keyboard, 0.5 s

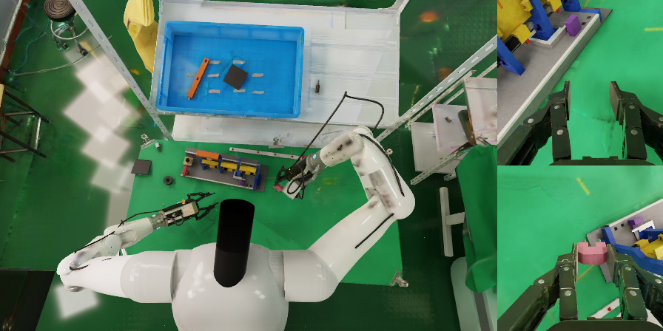R 132 1147 274, -41 90 -12, -78 -28 56, 30. L -144 1300 254, 79 43 43, 36 24 -90, 40. Camera 1347, 1 95 30, 100 -1 0

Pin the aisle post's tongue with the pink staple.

R> a19 f12 w5 q3 l3 x30 L> d7 e1
